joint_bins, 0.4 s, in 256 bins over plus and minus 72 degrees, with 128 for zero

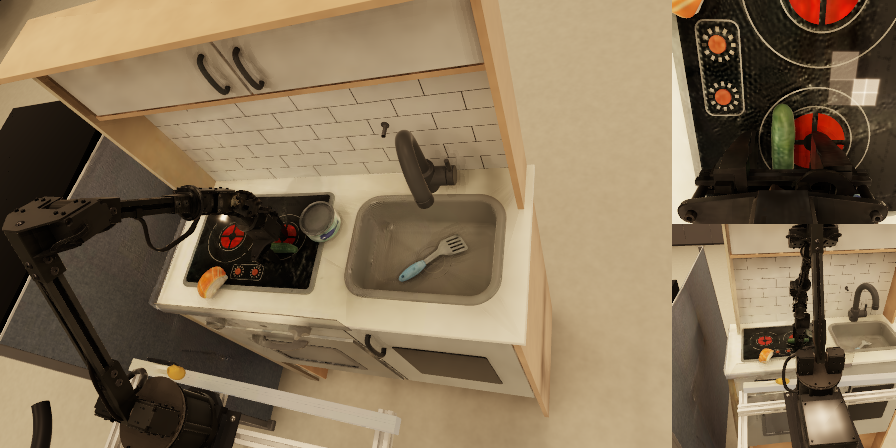R joints -1 32 24 5 32 81, 309 2 86, 1 1 -100, 100 6 1, 42. Camera 24 -500 767, 39 46 -80, 25 -88 -40

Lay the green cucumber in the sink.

129 128 128 129 127 128 33
